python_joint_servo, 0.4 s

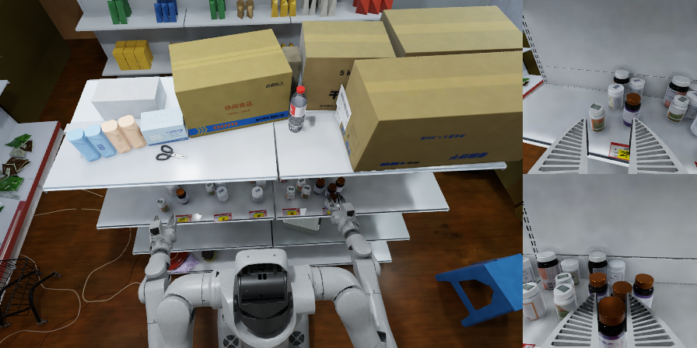R joints -98 -21 27 -137 31 -25 7, 468 -359 122, 94 8 -34, 8 -100 0, 39. L joints 103 4 -39 -161 -37 50 5, 382 417 164, 86 19 -47, 21 -98 0, 62. Camera -159 4 1304, 55 -2 -84, -5 -100 -1
right.servo_j([-1.710, -0.367, 0.468, -2.393, 0.542, -0.430, 0.114])
right.gripper.move(0.039)
left.servo_j([1.791, 0.065, -0.674, -2.817, -0.653, 0.880, 0.091])
left.gripper.move(0.062)

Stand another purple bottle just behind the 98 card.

right.servo_j([-1.665, -0.373, 0.515, -2.325, 0.566, -0.433, 0.129])
right.gripper.move(0.032)
